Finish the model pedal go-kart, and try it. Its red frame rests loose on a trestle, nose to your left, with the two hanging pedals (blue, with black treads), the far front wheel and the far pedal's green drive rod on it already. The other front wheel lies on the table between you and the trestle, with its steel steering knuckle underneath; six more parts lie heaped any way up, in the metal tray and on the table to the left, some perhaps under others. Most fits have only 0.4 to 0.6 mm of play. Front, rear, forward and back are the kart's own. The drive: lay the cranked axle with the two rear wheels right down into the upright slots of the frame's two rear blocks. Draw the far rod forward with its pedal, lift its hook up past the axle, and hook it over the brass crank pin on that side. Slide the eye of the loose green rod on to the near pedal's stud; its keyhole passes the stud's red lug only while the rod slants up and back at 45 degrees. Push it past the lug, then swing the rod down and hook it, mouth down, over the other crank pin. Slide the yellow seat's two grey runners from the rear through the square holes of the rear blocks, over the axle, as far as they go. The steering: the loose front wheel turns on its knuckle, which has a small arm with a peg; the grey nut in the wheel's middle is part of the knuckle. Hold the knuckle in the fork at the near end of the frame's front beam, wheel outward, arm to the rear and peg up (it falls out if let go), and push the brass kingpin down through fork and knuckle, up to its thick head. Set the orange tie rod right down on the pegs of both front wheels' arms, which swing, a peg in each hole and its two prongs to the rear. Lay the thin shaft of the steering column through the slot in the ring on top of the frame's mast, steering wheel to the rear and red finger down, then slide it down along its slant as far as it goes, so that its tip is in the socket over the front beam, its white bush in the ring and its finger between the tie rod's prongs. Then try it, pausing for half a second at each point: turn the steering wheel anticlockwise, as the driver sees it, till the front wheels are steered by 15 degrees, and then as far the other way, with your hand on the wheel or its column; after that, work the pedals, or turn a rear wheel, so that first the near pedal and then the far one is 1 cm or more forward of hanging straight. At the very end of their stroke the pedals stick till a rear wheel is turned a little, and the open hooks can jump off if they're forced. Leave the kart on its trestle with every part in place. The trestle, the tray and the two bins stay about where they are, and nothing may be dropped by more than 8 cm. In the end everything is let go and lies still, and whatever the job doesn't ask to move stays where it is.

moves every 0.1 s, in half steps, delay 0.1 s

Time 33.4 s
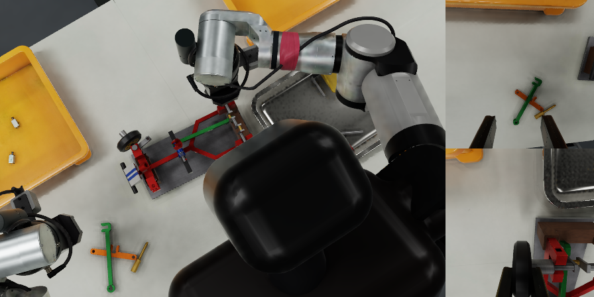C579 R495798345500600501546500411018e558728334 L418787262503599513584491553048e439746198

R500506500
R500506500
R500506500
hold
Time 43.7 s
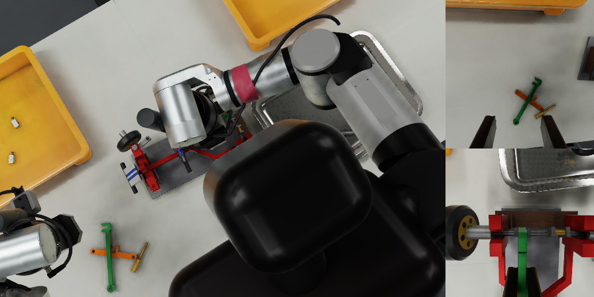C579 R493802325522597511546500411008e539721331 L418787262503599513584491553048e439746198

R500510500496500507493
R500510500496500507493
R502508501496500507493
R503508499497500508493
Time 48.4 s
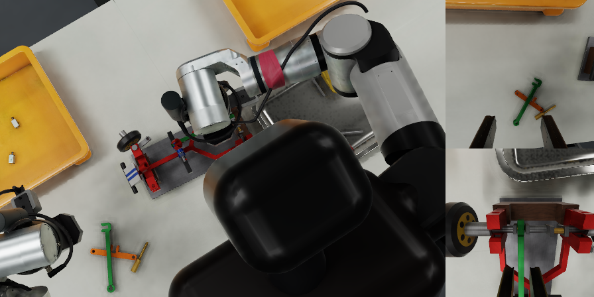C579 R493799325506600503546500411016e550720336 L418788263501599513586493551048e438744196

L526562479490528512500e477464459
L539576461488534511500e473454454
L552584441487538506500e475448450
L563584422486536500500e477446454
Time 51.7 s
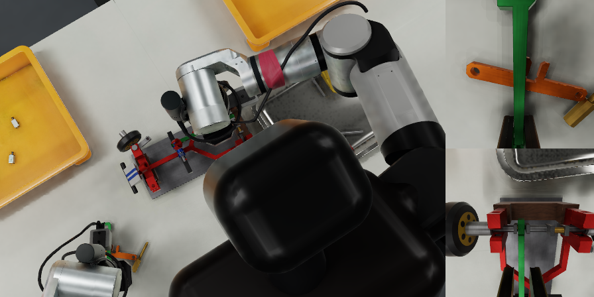C579 R492799325506600503546500411016e550720336 L437824242500600500599500512009e433733184

L496470500
L495470497
L497478498
L497490498
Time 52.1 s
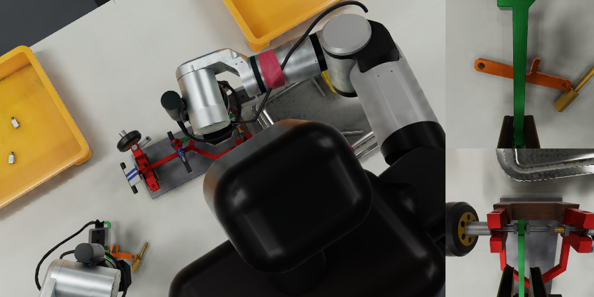C579 R492799325506600503546500411016e550720336 L437819242500600500599500511009e432731183

L497498498
hold
hold
hold
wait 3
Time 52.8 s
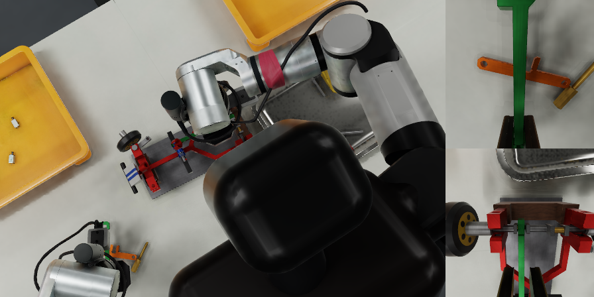C579 R492799325506600503546500411016e550720336 L437819242500600500599500512009e432730183

hold
L509494515506502494492e500498500
L536476554521504485492e498498499
L569448604542504475492e498498499
L593414636556506465492e500498500
L602380645564508460492e500498500
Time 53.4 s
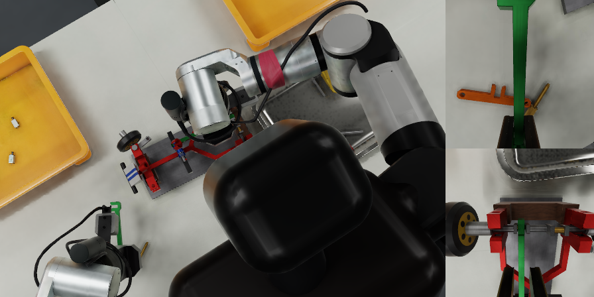C579 R492799325506600503546500411016e550720336 L450809260518595525598480506009e431730183

L599356638567506462492e501498498
L585354615561504465492e501500498
L564374582547502471492e501500498
L536418547530500484492e501500498
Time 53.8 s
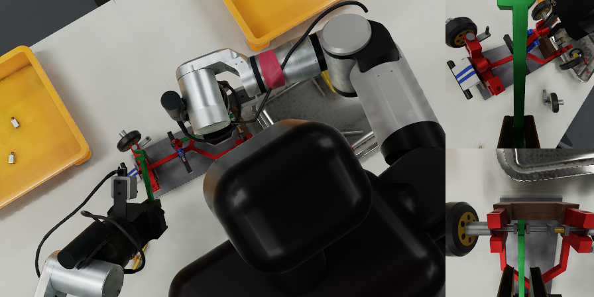C579 R492799325506600503546500411016e550720336 L467780284540569560590457489009e431730183

L515466517513500494492e501500498
L505492503
hold
hold
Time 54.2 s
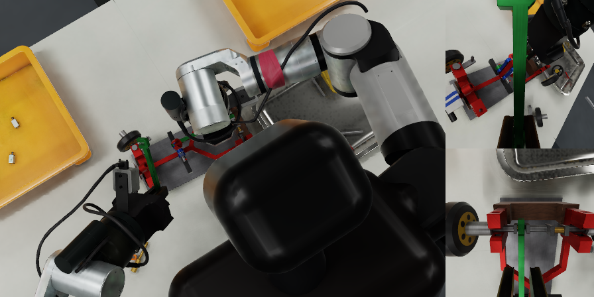C579 R492799325506600503546500411016e550721336 L469776286542565564589455487009e431729183

hold
R497498491499502502500e501504498
R488492464493508507500e509516494
R477482428486514517500e519534489
R468466406481524526500e531548482
R463446402475534531500e540556476
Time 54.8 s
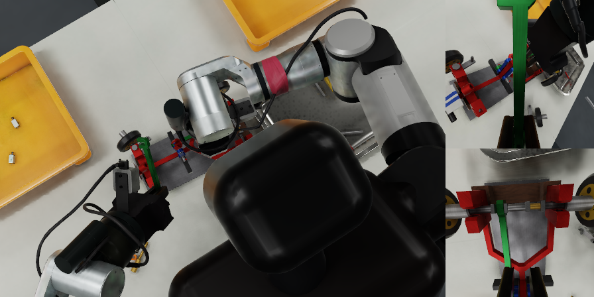C579 R488795313495600495536497407016e554726334 L469776286542564564589455487009e431729183

R463426414472542536500e546560470
R468412436473550538500e551560466
R476406460475554539500e553556463
R486408484477552535500e551548462
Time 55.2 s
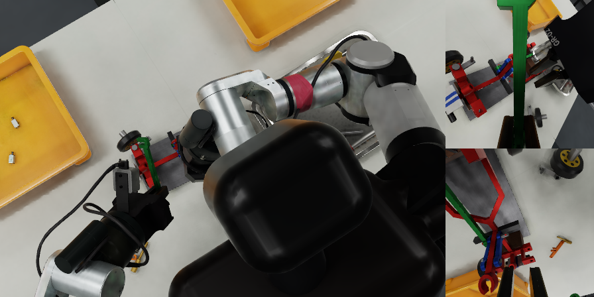C579 R481777299465592484504485401016e562737328 L469776286542564564589455487009e431729183

R497420501479548529500e546540466
R503438509483540522500e536530471
R506464509491524513500e524518482
R502486504497510505500e510508492
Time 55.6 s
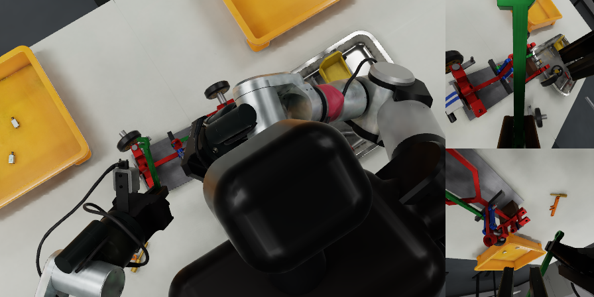C579 R481765300446583487481473406016e569743322 L469776286542564564589455487009e431729183

hold
hold
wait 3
R484498492487512508500e504518479
R448488478459542526500e508552429
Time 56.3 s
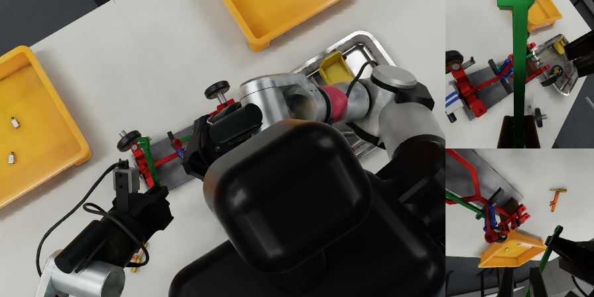C579 R480764300443581487477469408016e570746317 L469776286542564564589455487009e431729183

R429480480436566537500e510572385
R448484492445558529500e510556397
R480494501474528511500e504524450
R496498500493504503500
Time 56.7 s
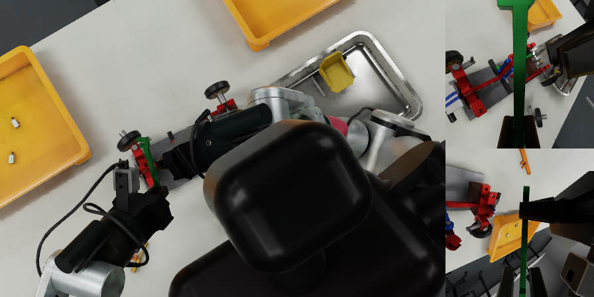C579 R469760298424564486458436436016e572754304 L469776286542564564589455487009e431729183

hold
hold
hold
R494504501
R488508500
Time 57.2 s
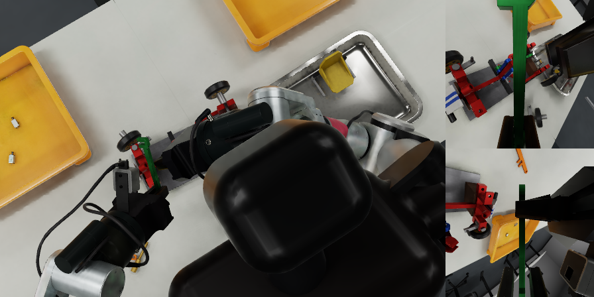C579 R469761298424564486458436436016e571755303 L469776286542564564589455487009e431729183

R487508499
R488504497
R489504498
R489504498
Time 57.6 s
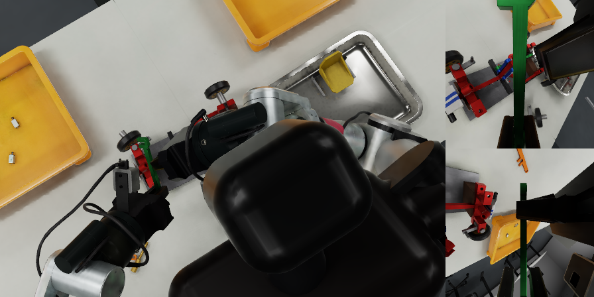C579 R467762298424564485458436436016e570755303 L469776286542564564589455487009e431729183

R489504498
R491502499
R494502498
R494502498
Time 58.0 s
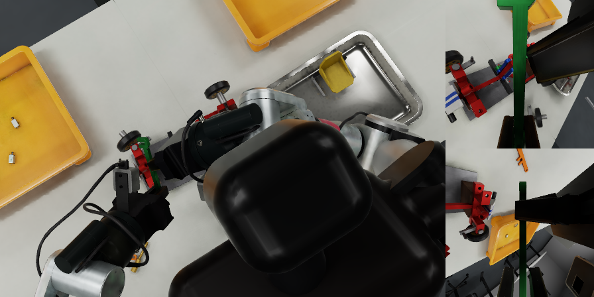C579 R466763298424564485458436436016e569755302 L469776286542564564589455487009e431729183

R492504497
R494502498
R494502498
R494502498
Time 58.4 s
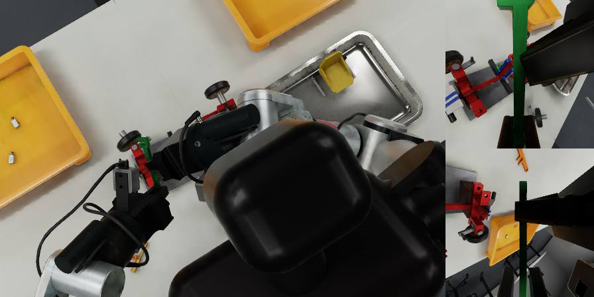C579 R465764298424564485458436436016e569755302 L469776286542564564589455487009e431729183

R494502498
R494502498
R494502498
R495502497
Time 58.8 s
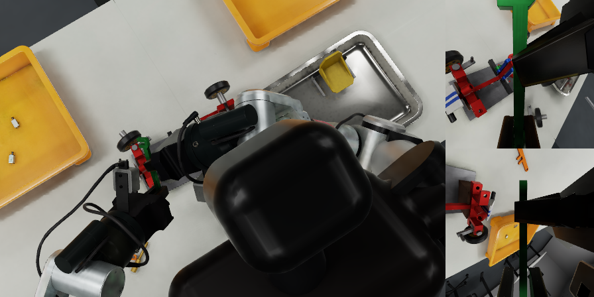C579 R464765297424564485458436436016e568755302 L469776286542564564589455487009e431729183

R497500498
R496502500
R496502500
R494502498
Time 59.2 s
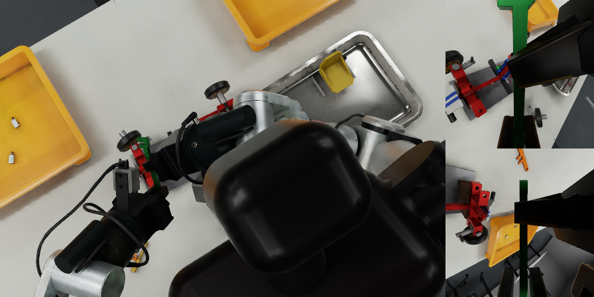C579 R463765297424564485458436436016e568755302 L469776286542564564589455487009e431729183

R494500498
R497500498502500501484
R498498499502500501484
R500500500500500500493
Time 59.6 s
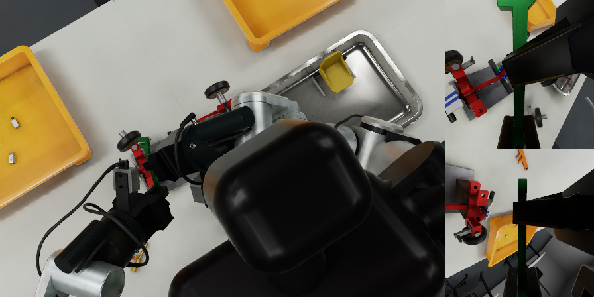C579 R463765297424563486458436436008e568755302 L469776286542564564589455487009e431730183

R500500500500500500493
R500500500500500500493
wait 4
L500500500500500500514
L500500500500502500507
hold
L497502498
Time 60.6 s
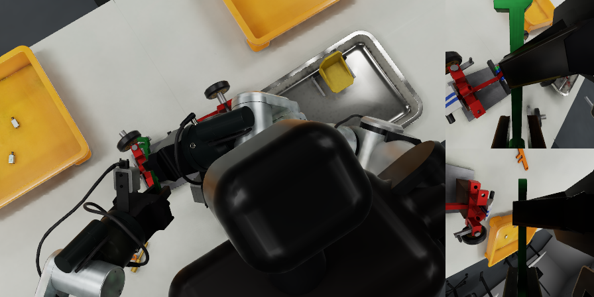C579 R463765297424563486458436436008e568755302 L469776286543564564588455486016e431729183

L498504499
L499502497
L495494490
L491486485
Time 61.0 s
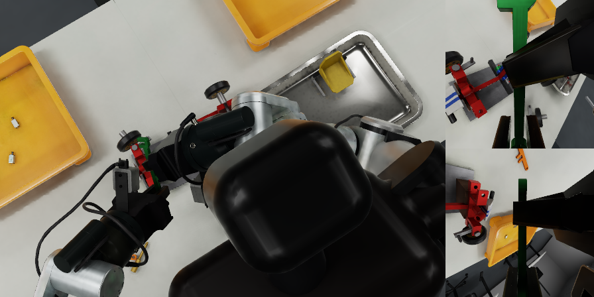C579 R463765297424563486458436436008e568755302 L469775286543564564588455486016e431728182

L486482481
L487480480
L487482480
L492490487
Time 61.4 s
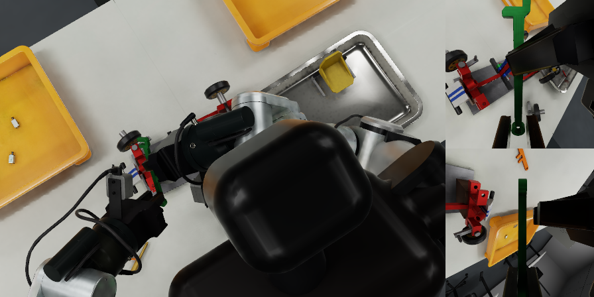C579 R463765297424563486458436436008e568755302 L466771282543564564588455486016e429723179

L496498495
hold
hold
L496502500500496500500e499498497
L485508497500492504500e499488494
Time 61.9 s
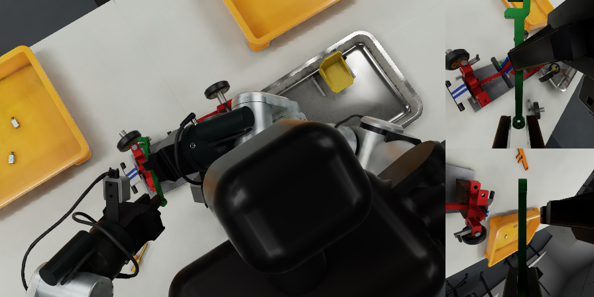C579 R463765297424563486458436436008e568755302 L465771281542564564589455487016e429720178

L474516493501488510500e495478490
L470522488502484511500e494468487
L473520483503486509500e494462484
L481514481505490508500e493462486
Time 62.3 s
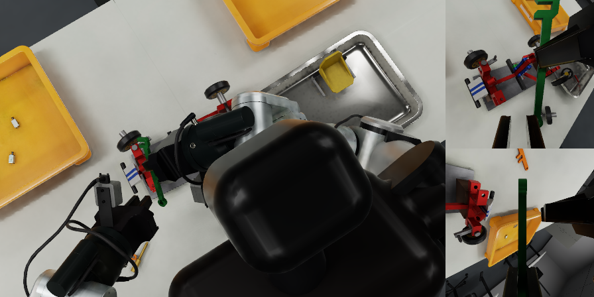C579 R463765297424563486458436436008e568755302 L459774280530565570593462495016e428715176

L489510481506494506500e492464490
L498506482505498503500e495470492
L503504485e496480495
L503502492e498492499
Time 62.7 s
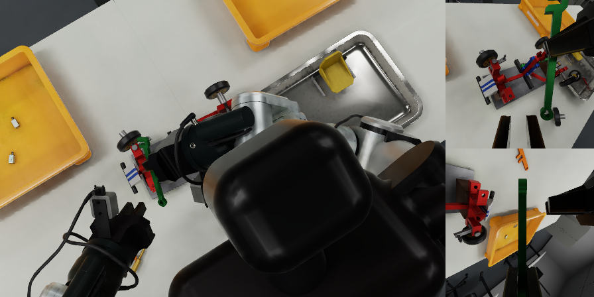C579 R463765297424563486458436436008e568755302 L457775277526563573594465497016e427710174

L502502497
hold
hold
hold
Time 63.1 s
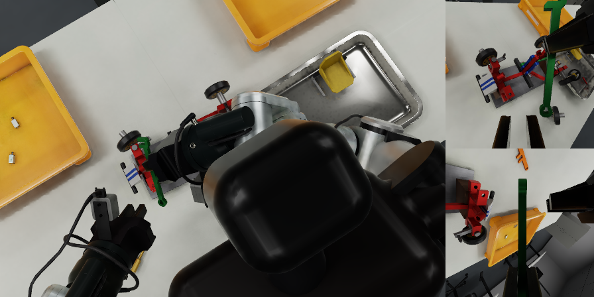C579 R463765297424563486458436436008e568755302 L457775277526563573594465497016e427709174

L500502500501500503500e504504498
L498506499e504506498
L498512496500500504500e503508499
L493520496499502509500e503508499
L492526495497502512500e503512502
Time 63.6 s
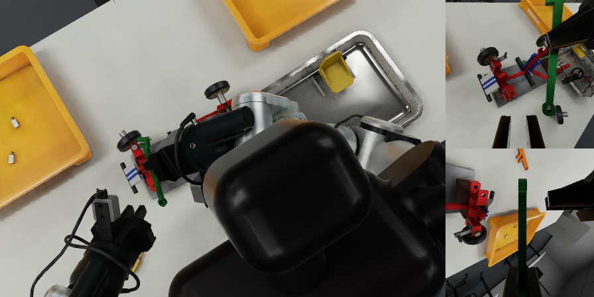C579 R463765297424563486458436436008e568755302 L457778276524564573595469496016e427710173

L490530493497502515500e503514502
L490534493499502516500e505516503
L490538493500504519500e505518503
L490538493499506521500e505520503
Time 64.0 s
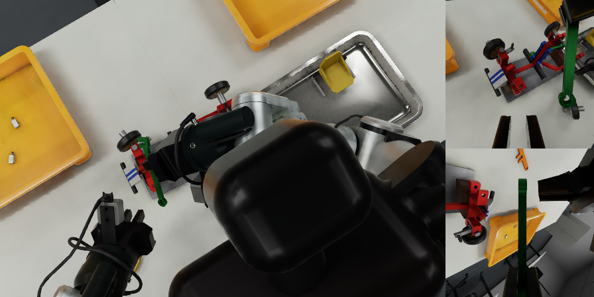C579 R463765297424563486458436436008e568755302 L455785274518568571598481494016e428713174

L490538493499506521500e507520504
L490538493500506522500e507522504
L493538493501506524500e507522504
L496538495501508524500e507524507
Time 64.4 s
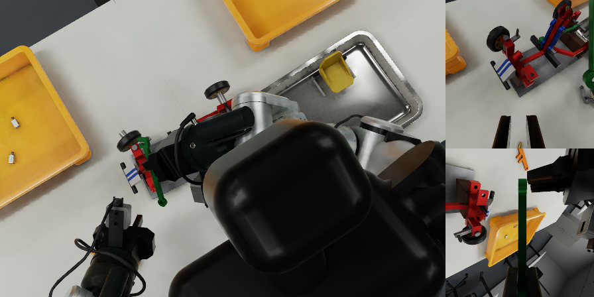C579 R463765297424563486458436436008e568755302 L453793273509571570599497490016e429717175

L498534499503508525500e507524507
L500530500505508525500e507524507
L506526502505512525500e507524507
L508524503505512525500e509524508
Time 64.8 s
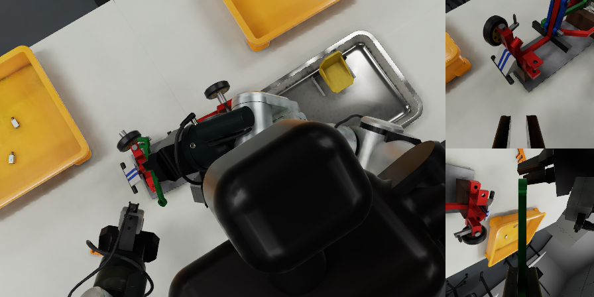C579 R463765297424563486458436436008e568755302 L453799272502570572597515483016e431721176

L510520507508512524500e508524510
L515516507509512523500e508522510
L519510508509514523500e508520510
L522506510510514521500e506520509
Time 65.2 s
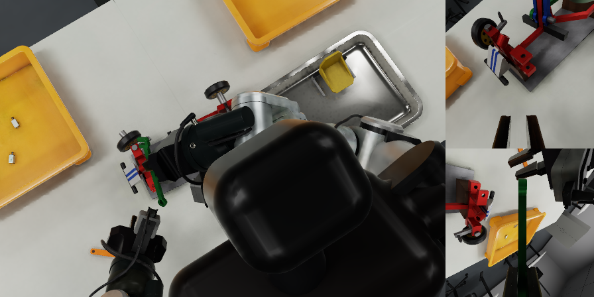C579 R463765297424563486458436436008e568755302 L456802273497565576591533475016e432726177

L524504511511514519500e506518509
L527500510511514516500e506518509
L528498511512512515500e506516509
L527496510511512512500e506514509
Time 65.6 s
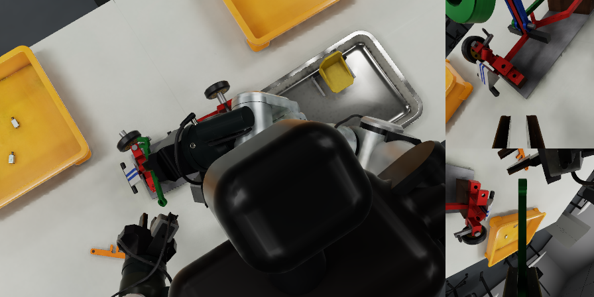C579 R463765297424563486458436436008e568755302 L461803274497559581584546470016e434729179

L525496509510512511500e505512508
L523494508511510509500e503510507
L519494508509508508500e503510507
L515496507506506506500e502506504
